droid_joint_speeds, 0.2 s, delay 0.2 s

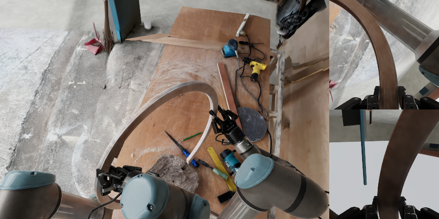R joints 63 -62 116 -275 -27 37, 577 -182 390, 71 64 30, -67 74 0, 37. L joints 0 -101 74 -3 -69 -125, 227 200 561, 36 81 -46, -54 59 60, 33. Camera 82 14 1151, 53 4 -84, 7 -100 0

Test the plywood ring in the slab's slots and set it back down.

[0.14, -0.05, -0.20, 1.17, -0.18, -0.85, 1.00, 0.92, 0.04, 0.13, -1.15, 0.38, 1.38, 1.00]
